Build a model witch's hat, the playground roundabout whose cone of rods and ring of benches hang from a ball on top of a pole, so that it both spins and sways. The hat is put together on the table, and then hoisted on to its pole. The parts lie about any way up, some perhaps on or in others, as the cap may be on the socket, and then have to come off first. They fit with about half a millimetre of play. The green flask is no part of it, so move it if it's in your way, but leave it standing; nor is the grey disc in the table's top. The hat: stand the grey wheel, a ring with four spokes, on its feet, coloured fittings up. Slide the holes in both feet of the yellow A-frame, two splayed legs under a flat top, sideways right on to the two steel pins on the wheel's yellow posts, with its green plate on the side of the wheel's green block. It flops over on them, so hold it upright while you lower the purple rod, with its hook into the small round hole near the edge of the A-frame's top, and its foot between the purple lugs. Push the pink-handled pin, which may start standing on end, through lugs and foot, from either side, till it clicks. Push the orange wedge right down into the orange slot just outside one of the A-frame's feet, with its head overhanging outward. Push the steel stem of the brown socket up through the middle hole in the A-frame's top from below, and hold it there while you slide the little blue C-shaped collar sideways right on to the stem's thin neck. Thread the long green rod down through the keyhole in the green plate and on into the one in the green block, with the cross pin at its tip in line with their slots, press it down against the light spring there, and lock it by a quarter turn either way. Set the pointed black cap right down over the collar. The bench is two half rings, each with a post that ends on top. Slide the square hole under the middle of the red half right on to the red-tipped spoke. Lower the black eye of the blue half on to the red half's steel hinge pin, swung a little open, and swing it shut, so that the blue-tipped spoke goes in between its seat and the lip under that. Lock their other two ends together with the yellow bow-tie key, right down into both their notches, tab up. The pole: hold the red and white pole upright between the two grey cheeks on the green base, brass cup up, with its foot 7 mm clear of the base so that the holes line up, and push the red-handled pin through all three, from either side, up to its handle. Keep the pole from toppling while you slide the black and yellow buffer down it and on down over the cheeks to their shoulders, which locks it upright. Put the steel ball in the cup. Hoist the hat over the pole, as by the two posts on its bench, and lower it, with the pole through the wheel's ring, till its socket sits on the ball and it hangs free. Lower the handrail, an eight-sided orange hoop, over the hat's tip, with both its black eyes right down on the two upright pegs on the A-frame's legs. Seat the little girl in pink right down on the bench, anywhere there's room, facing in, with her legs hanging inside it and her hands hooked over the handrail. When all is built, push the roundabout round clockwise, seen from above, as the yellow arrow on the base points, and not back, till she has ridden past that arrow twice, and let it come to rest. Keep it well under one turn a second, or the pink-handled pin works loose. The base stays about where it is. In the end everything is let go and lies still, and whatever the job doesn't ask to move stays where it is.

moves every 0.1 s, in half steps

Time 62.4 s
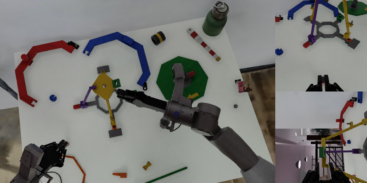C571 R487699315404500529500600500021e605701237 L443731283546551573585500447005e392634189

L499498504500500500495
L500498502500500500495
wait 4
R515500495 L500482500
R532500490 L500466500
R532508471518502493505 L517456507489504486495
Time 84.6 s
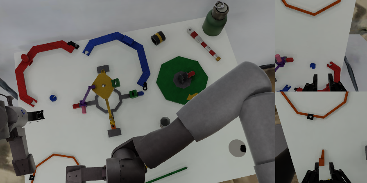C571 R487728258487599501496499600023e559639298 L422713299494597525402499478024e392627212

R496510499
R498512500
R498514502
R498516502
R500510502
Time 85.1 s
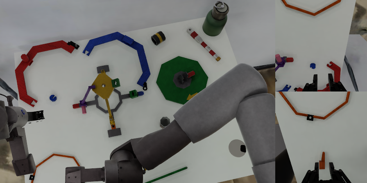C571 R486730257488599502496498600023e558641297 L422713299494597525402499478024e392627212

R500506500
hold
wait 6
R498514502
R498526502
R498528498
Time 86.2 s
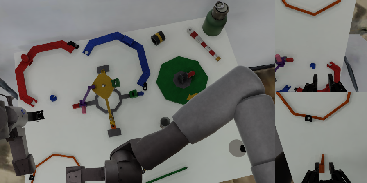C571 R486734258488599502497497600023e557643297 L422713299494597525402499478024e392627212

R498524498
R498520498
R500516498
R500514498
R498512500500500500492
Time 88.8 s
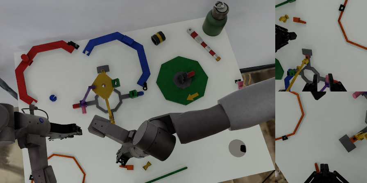C571 R488727275460592497543522588000e588649298 L459711285542591506411542481024e392628213

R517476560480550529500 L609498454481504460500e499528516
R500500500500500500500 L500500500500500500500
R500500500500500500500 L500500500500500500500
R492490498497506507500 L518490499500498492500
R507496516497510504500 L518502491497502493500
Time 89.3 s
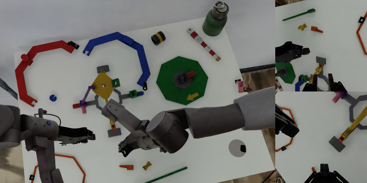C571 R489725279453588498552530580000e597652295 L467710282552585503417551479024e392631214

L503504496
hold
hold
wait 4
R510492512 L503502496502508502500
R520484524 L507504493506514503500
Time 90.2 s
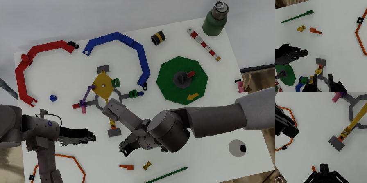C571 R490724280453588497552531580000e599651294 L467711281551586502415551483024e392631215

R538464556 L517508487511530506505
R553450575 L524512480515542509505
R552448581 L531514477517550509500
R545456574 L533516476517552509500
R529470550 L534514474517554509500
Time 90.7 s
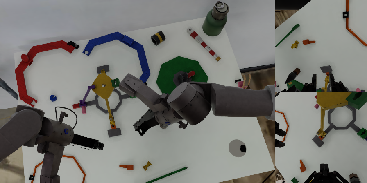C571 R501714294453588497552531580000e610644291 L473714277542591496413542525028e394632223

R518482534e516498491 L534514472517554509500
R507492516e507504495 L536514472517554507500
R503498507 L536516472517554507500
L534516472517554509500
L534514470519554510500e522482545
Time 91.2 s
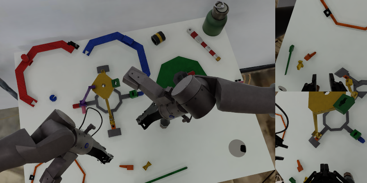C571 R502712297453588497552531580000e612643290 L479718272532595494430528566028e397636231

L534514470519554510500e525470550
L528516473518554512500
L530516473518554512500
L530516471516554511500e540462555
L530514471516554511500e550448558
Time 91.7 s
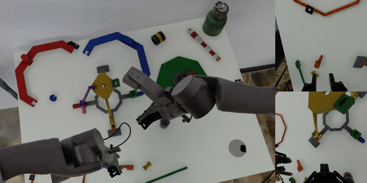C571 R502712297453588497552530580000e612643290 L488723265520598499473507596028e405629244

L523516476520556514500
L520528479514542511500
L518540483507526507500
L510538490502512502500e537486531
L503530494e528478522
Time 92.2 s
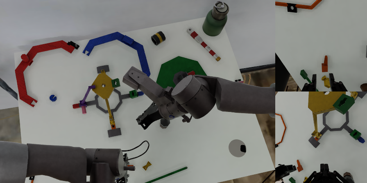C571 R502712297453588497552530580000e612643290 L494730261515599503499497600028e415624255

L493514505
L495504503
L497500504
L497500504
L497500504
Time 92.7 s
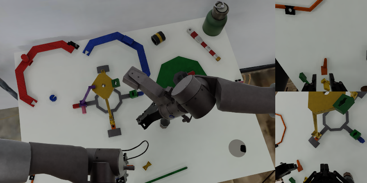C571 R502712297453588497552530580000e612643290 L493731262514599503499497600028e417623256

hold
hold
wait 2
L502514502498500502500
L501524504496500501500
L504526503494500501500
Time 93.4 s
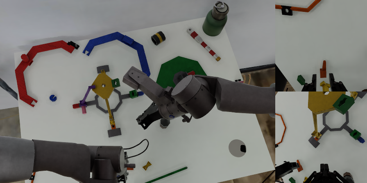C571 R502712297453588497552530580000e612643290 L493734263514599501499499600028e418624257

L502522500
L504518501
L502518498e509502508
L502516498e509500506
L500514500500500500494
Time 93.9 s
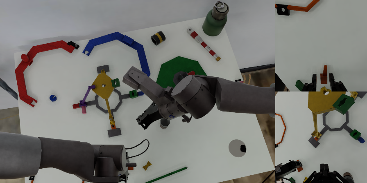C571 R502712297453588497552530580000e612643290 L493738263513599500499500600028e420625259

L502512500500500498494
L502510498
L500508498
L500504500500500500477
L502502500500500500477
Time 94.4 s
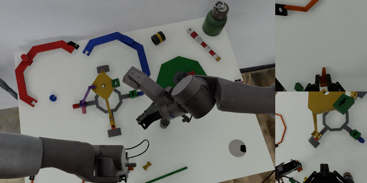C571 R502712297453588498552530580000e612643290 L494740263514599500499500600015e421626259

L502500500502500500486
L500502500500500500486
L500502498500500500486
hold
hold
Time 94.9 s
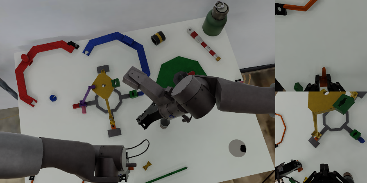C571 R502712297453588498552530580000e612643290 L494740263514599501499499600015e421626260

hold
hold
R498498500506494501500 L500486498
R494496499512488502500 L501472496
R487492491524474503527 L488450520499500494490
R483490491536464505527 L472438541501498486490
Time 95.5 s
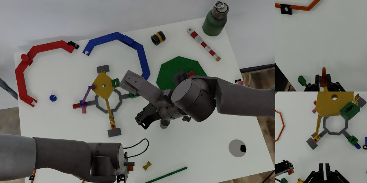C571 R502712299452588503545522587005e612643290 L494735262516599498500502600015e419623257

R480488486540458506521 L452438570504494480490
R483488484542456504500 L443446577502494478490
R483490484542456504500 L435448585502494478490
R482490486544456504500 L437448584501494476490e444514430
R484490489544456504500 L437450586501492476490e450530440
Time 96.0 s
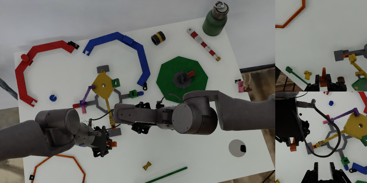C571 R496708298443580518504480598026e613642290 L479720281537593498498503600015e405616239

R484490487542456504500 L441450584501490474490
R484490489544458504500 L450458570502494480490
R484492489544458502500 L456466559501494484490
R484492487542456502500 L472478537500496490490
R484492489544456502500 L483488525501496494490
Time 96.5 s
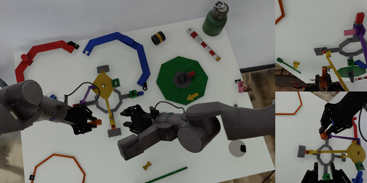C571 R491705297432569525474446580026e613636290 L470712294550587499495504600015e400619234

R486492489544456502500 L496494511e494516497
R484494487544456502500 L497496506e494516497
R485492491544456502500e498484500
R485494493544458502500e498488500
R486494497542460504500
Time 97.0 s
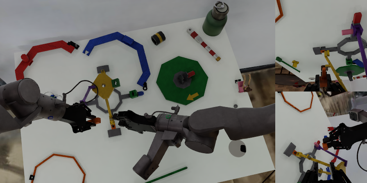C571 R486701295419555521452418530026e612630290 L469711295551586500495504600015e400621233

R485494495542458504500
R477504502535468501500
R467514504524478501500e470514517
R467516500510488500500e475526516
R476518499
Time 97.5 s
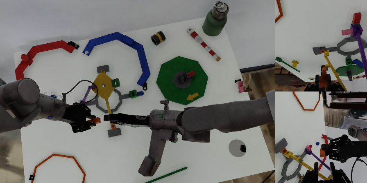C571 R480703295414549515450413501026e607630293 L469711295551586500494504600015e400621233

R486510497
R496504497
hold
hold
R488508498
R478514498500502498500
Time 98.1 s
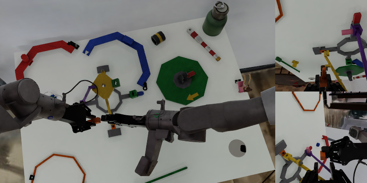C571 R478704296414550515450413501026e604632294 L469711295551586500494503600015e400621233

R476516497
R480512496
R484510501
R485508501
R488508500
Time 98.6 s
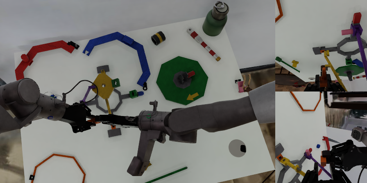C571 R473707296415550516449414501026e599634296 L469711295551586500494503600015e400621233

R488508500500500498493
R488508500500500498493
R490506498500498500495
R494504499
R498502500498500500480
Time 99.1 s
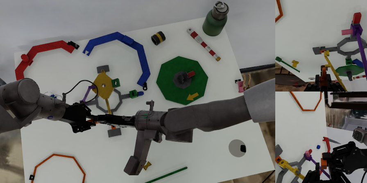C571 R471708296415550516449414501016e597635297 L469711295551586500494503600015e400621233

R498502498498500500480
R498500498500500500488
R498500498500500500488
R498500498500500500488
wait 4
L502500500500500500514
L502500500500500500508
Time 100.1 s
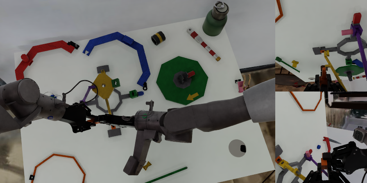C571 R471708296415551516449414501012e597635297 L469711295551586500494503600020e400621233

L502500500500500500506
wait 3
L498496500
L494492499
L488482500500500500504
L483476503
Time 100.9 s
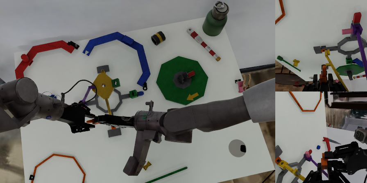C571 R471708296415551516449414501012e596635297 L468709295551586499495504600025e399621232

L481468504
L477464506
L480472506
L487482506
L493492503
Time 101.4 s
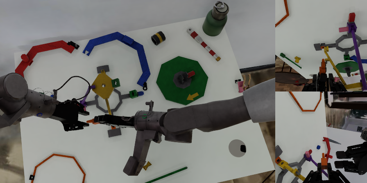C571 R471708296415550516449414501012e597635297 L465703295551586499495504600026e398619229

L495496503
L496498501
L496498501
hold
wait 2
R504502499502498492490
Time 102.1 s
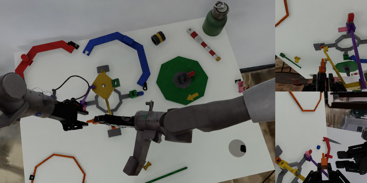C571 R471708296415550516449414501012e597635297 L464703295551586500494504600026e398619229

R507506497503498484490
R509508494508494467490
R512512490511490453490
R512506492514488448490
R513508494517488444490
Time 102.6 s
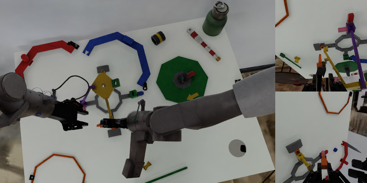C571 R477714294440578516420440493012e585622298 L464703295551586500494504600026e398619229

R513508496517488442490
R511510496517488442490
R511510498517488444490e395472484
R513512496515488442490e396490482
R504520499511492455490
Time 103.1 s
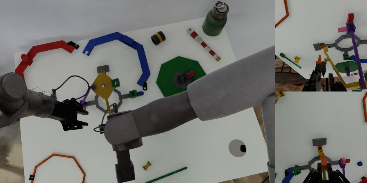C571 R482718294485596524403489480012e561613295 L464703295551586500494504600026e398619229

R495530505508494471490
R498530510505498485490e469532500
R498526510e494538509
R498514502
hold
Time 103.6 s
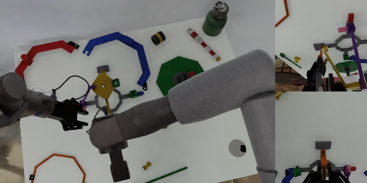C571 R482724295494596526402500479012e554619294 L464703295551586500494504600026e398619229

hold
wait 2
R497500506
R497500507
R499506506
R500510502e505520507
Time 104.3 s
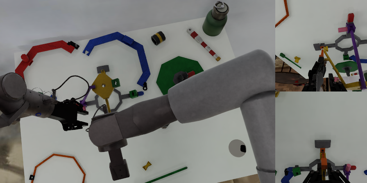C571 R482724296494596527402500479012e554619294 L464703295551586500494504600026e398619229

R500512500e507524507
R500512498
R500508500
R500506502
R500504502
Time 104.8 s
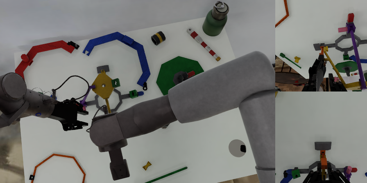C571 R482726296494596526402500479013e554623295 L464703295551586500494504600026e398619229

R500506500
R500506500e505514505
R500506500e505516505
R500506498
R500504500
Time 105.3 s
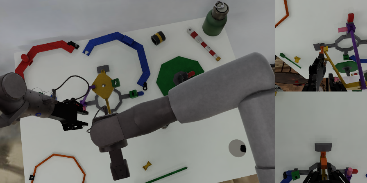C571 R482727296494596526402500478013e555625296 L464703295551586500494504600026e398619229

R500508502
R500512502
R500512502
R500510500
R500508500
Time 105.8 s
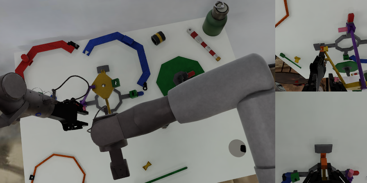C571 R482729297494596526402500479013e555626296 L464703295551586500494504600026e398619229

R500506500
R500506500e504514503
R500506500e506514503
R500504500
hold
